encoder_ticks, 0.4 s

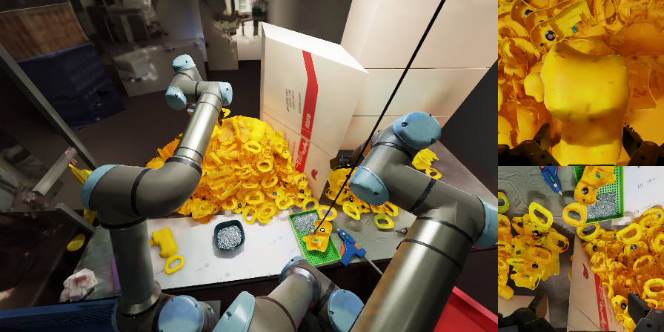R joints 45 -127 110 -96 -71 -40, 376 -301 424, 49 -1 -87, 0 100 -1, 88. L joints 80 -62 54 -95 -99 10, 748 195 365, 19 -19 -96, 37 92 -11, 80. Camera -91 29 943, 69 0 -73, -2 -100 -2
2562,606,3305,952,1245,1590,88,2954,1344,2658,968,918,2163,80

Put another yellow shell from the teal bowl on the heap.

2562,606,3305,952,1245,1590,88,2953,1439,2549,970,926,2087,41
